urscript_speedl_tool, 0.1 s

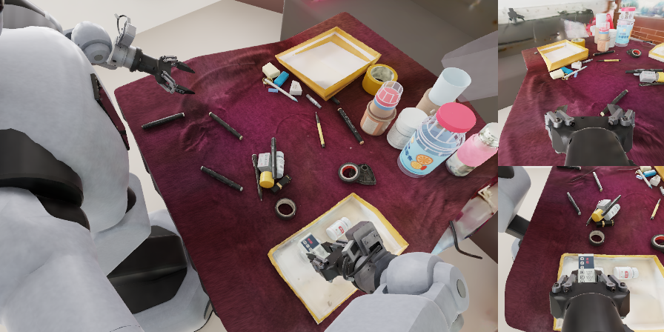R 150 697 187, -29 86 42, 81 -1 59, 33. L -175 694 718, 82 57 8, 9 2 -100, 90. Camera 801, 0 86 51, 100 0 0

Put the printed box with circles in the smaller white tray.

speedl(in_tool([-0.208, -0.006, 0.069, 0.03, -0.01, -0.04]), a=5) # right
rq_move(168) # right
speedl(in_tool([0.000, 0.000, 0.000, 0.00, 0.00, 0.00]), a=5) # left
rq_move(0) # left
